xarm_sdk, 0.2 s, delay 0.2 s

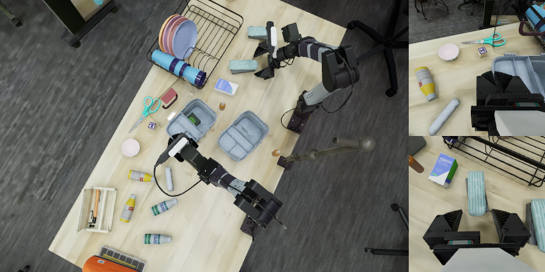R 286 -355 40, 64 33 -69, 45 -89 -1, 83. L 459 133 93, 82 -26 -51, -30 -96 1, 4. Camera 239 257 1244, 9 -16 -98, -90 -45 -1
right.set_servo_cartesian([285.6, -354.8, 39.9, -179.5, -46.3, 26.5])
right.set_gripper_position(756)
left.set_servo_cartesian([459.5, 132.7, 92.6, 179.4, -59.0, -16.7])
left.set_gripper_position(36)

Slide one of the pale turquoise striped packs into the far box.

right.set_servo_cartesian([285.6, -354.8, 39.9, -179.5, -46.4, 26.5])
right.set_gripper_position(0)
left.set_servo_cartesian([459.7, 132.9, 92.5, 179.5, -59.0, -16.8])
left.set_gripper_position(0)
